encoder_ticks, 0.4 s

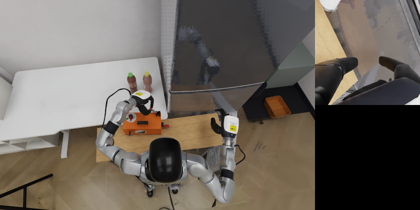R joints 48 -41 -33 -22 -13 -15 -13, 283 -313 221, 77 38 -51, 63 -35 69, 39, tips -19 96 190, -20 149 198, -18 101 111, -37 101 107, -57 105 101. L joints -44 57 -28 -8 6 11 -51, 346 58 196, -23 -48 -85, 91 -40 -2, 15, tips 10 105 187, 11 135 191, 12 102 112, 31 108 109, 50 113 101. Camera -112 24 1120, 46 -1 -89, -3 -100 -1
2592,1579,1670,1803,1898,1882,1901,39,-19,96,190,-20,149,198,-18,101,111,-37,101,107,-57,105,101,1553,2696,1734,1953,2117,2172,1468,15,10,105,187,11,135,191,12,102,112,31,108,109,50,113,101

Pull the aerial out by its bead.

2592,1579,1670,1803,1898,1882,1901,46,-19,97,189,-20,149,198,-18,101,111,-38,101,107,-57,105,101,1471,2635,1685,1901,2153,2308,1443,0,10,105,187,11,135,191,12,102,112,31,108,109,50,113,101
